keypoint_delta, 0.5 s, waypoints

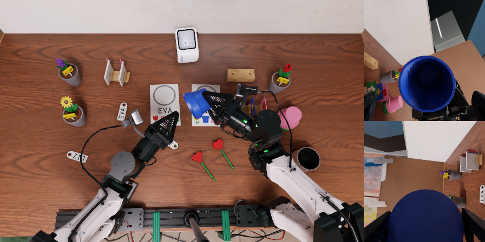R 87 653 295, -80 4 60, 11 99 8, 65. L -9 661 241, 62 -12 77, 17 -94 -29, 92. Camera 926, 3 94 33, 100 -3 0

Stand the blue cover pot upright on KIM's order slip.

R483504501511534511494454497 L500500501501501499501500499
